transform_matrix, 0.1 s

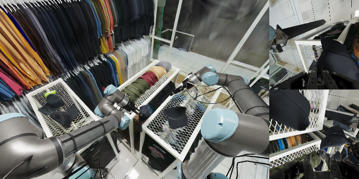R 553 -192 269, -10 70 -71, -70 45 55, 41. L 381 40 224, -9 -66 -75, 69 50 -52, 8. Camera -61 62 955, 69 4 -72, 4 -100 -2
right matrix: -0.705 -0.703 -0.098 0.553 -0.550 0.453 0.702 -0.192 -0.449 0.548 -0.706 0.269; gripper: 0.041
left matrix: -0.718 0.691 -0.087 0.381 0.562 0.502 -0.658 0.040 -0.411 -0.521 -0.748 0.224; gripper: 0.008

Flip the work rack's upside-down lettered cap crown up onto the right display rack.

right matrix: -0.705 -0.702 -0.098 0.553 -0.549 0.453 0.702 -0.191 -0.449 0.549 -0.705 0.269; gripper: 0.040
left matrix: -0.436 0.893 -0.116 0.378 0.612 0.199 -0.765 -0.034 -0.660 -0.405 -0.633 0.228; gripper: 0.000
